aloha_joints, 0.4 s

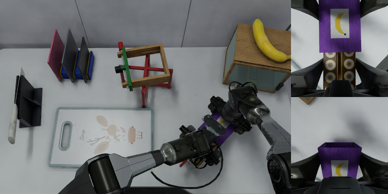R joints 12 106 -64 -5 51 58, 336 -252 77, 6 -4 -100, -69 -72 -1, 90. L joints -65 131 -107 12 52 -25, 247 -164 74, 24 -22 -95, -71 -70 -2, 83. Camera 5 4 999, 41 2 -91, 2 -100 -2
[-1.133, 2.291, -1.867, 0.208, 0.906, -0.428, 0.83, 0.211, 1.858, -1.123, -0.087, 0.884, 1.011, 0.91]

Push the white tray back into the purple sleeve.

[-1.129, 2.334, -1.949, 0.197, 0.937, -0.432, 0.70, 0.209, 1.859, -1.121, -0.092, 0.888, 1.008, 0.80]
